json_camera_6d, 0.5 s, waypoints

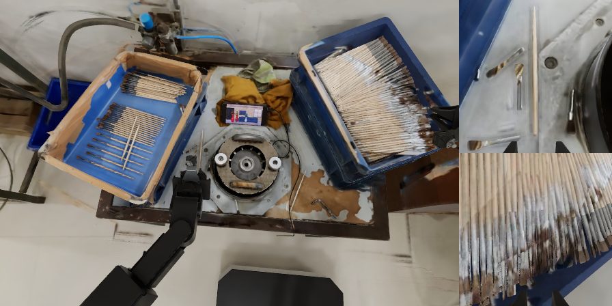R 467 -91 619, -30 -40 87, -21 -86 -47, 14. L -100 56 821, 3 -48 88, 100 7 0, 20. Base. Camera 886, 1 -29 -96
{"right": {"position": [0.467, -0.091, 0.619], "rotation": [-0.931, 0.319, -0.177, -0.206, -0.860, -0.466], "gripper": 0.014}, "left": {"position": [-0.100, 0.056, 0.821], "rotation": [0.067, -0.876, -0.478, 0.997, 0.074, 0.002], "gripper": 0.020}, "base": [0.000, 0.000, 0.000]}

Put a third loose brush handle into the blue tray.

{"right": {"position": [0.467, -0.091, 0.619], "rotation": [-0.931, 0.319, -0.177, -0.206, -0.860, -0.466], "gripper": 0.014}, "left": {"position": [-0.101, 0.041, 0.874], "rotation": [0.053, -0.881, -0.470, 0.998, 0.061, -0.001], "gripper": 0.022}, "base": [0.000, 0.000, 0.000]}
